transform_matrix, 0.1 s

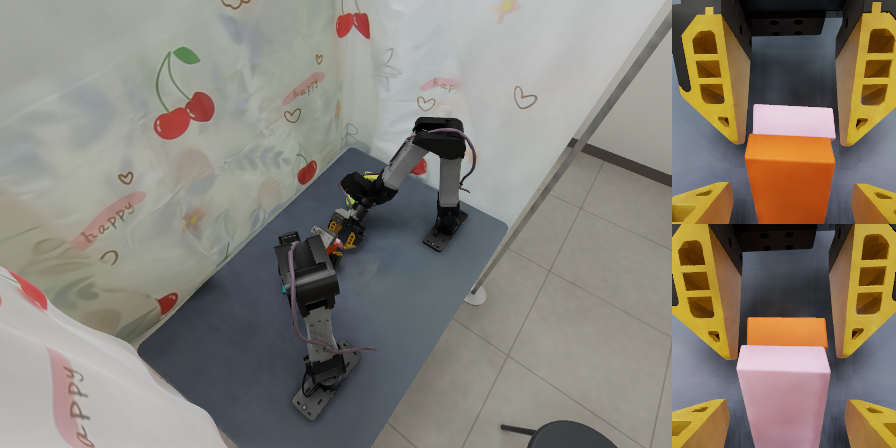R 235 -24 32, -1 87 -50, 100 0 -2, 53. L 236 22 34, 1 -87 -49, -100 -1 -1, 54. Camera -150 456 919, 39 -47 -79, -77 -64 0
right matrix: 0.018 1.000 -0.006 0.235 0.496 -0.004 0.868 -0.024 0.868 -0.019 -0.496 0.032; gripper: 0.053
left matrix: 0.000 -1.000 0.011 0.236 -0.489 -0.010 -0.872 0.022 0.872 -0.005 -0.489 0.034; gripper: 0.054

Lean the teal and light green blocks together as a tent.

right matrix: 0.017 1.000 -0.007 0.235 0.500 -0.002 0.866 -0.038 0.866 -0.019 -0.500 0.039; gripper: 0.054
left matrix: -0.001 -1.000 0.010 0.235 -0.493 -0.009 -0.870 0.035 0.870 -0.006 -0.493 0.041
